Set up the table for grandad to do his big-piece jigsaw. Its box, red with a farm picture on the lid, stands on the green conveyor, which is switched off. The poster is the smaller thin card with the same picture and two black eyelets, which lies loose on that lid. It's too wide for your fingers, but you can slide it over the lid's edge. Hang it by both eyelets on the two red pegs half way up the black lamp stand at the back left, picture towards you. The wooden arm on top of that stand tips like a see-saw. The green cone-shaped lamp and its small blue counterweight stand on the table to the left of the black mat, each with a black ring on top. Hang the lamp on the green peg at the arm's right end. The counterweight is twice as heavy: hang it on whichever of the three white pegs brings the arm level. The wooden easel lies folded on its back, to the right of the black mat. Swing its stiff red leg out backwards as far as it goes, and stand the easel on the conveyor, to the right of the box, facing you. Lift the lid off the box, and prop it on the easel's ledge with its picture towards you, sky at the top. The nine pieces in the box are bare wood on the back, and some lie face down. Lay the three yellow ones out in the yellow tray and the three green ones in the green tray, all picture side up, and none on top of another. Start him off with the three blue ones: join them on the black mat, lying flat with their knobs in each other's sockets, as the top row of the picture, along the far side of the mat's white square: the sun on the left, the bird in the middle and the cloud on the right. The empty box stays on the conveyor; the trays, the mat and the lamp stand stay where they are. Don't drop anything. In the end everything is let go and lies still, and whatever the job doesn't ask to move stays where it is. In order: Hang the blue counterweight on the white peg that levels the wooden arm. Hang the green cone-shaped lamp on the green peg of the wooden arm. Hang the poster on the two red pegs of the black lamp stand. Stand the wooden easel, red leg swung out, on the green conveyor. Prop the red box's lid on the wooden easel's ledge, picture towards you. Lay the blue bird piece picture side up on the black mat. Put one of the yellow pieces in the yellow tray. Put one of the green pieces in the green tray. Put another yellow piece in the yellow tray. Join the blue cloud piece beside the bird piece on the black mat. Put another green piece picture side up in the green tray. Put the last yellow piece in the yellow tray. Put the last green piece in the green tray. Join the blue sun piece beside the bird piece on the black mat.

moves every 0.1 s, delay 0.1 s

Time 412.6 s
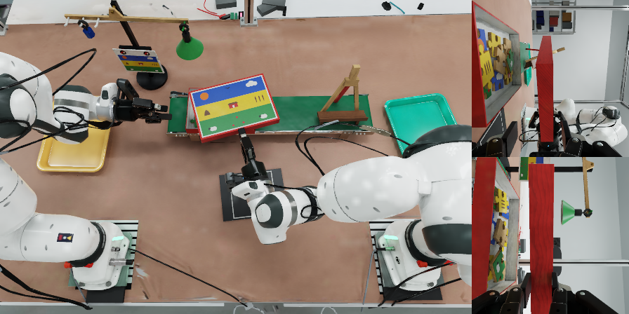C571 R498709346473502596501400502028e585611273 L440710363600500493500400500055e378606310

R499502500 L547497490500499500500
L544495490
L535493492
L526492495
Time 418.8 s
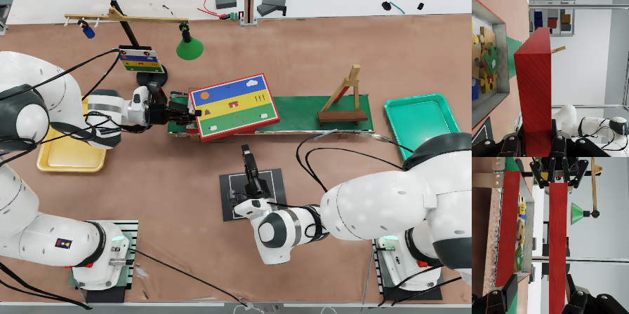C571 R501713331475511596498401511061e587608269 L466709359600499494499400500029e386604307

R535480487473504497500
R536481490473504497500
R536484490473504497500
R535487488473504498500
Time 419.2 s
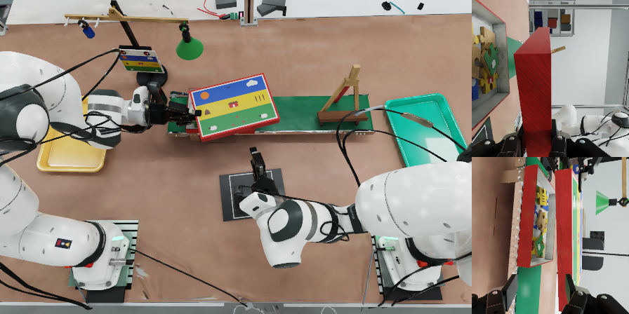C571 R509710326480542589496409542061e604597268 L466709359600499494499400500029e386604307

R534489487473504498500
R533490486474504498500
R533490487474504498500 L511494497508502502490
R532490487474504498500 L522488496515504503490
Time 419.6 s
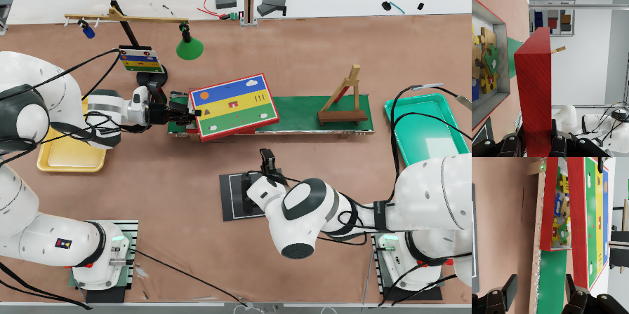C571 R517710322486566574495425566061e618592266 L466709359600499494499400498029e387603306

R531490488474503498500 L531483494522505504490
R530489488474503498500 L538479495525506505490
R530489487474503498500 L540477497526505505490
R530490487474504499500 L540477499526505504490
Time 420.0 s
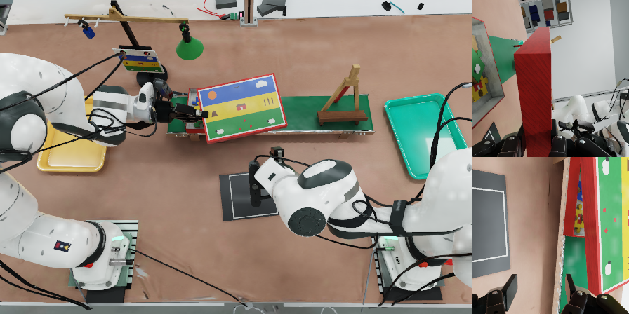C571 R524708318492584553495446584061e628589264 L475704356599505488502403475029e389600301

R529490486474504499500 L539478500526504504490
R528491484474503499500 L539479502526503503490
R527491483473503499500 L540480502526503503490
R528491481473504498500 L540479502526503503490
